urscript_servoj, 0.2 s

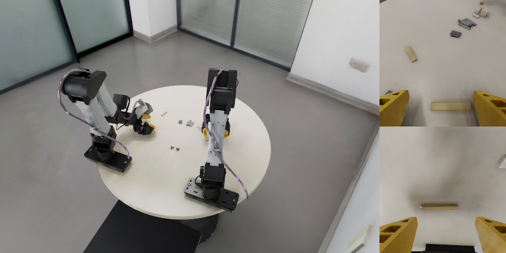R joints 15 117 78 -70 0 3, 280 -152 35, -31 -7 -95, 22 -98 1, 67. L joints 9 81 5 32 41 36, 253 161 28, 63 -56 -53, -69 -72 -5, 75. Camera -507 -349 877, 66 27 -70, 38 -93 0
servoj([0.2627, 2.0362, 1.3626, -1.2262, -0.0015, 0.0479]) # right
rq_move(74) # right
servoj([0.1547, 1.4222, 0.0874, 0.5544, 0.7171, 0.6357]) # left
rq_move(50) # left

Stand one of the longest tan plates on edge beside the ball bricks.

servoj([0.2811, 2.0560, 1.3657, -1.2112, -0.0109, 0.0636]) # right
rq_move(72) # right
servoj([0.1840, 1.4538, 0.0873, 0.5750, 0.7634, 0.6477]) # left
rq_move(48) # left
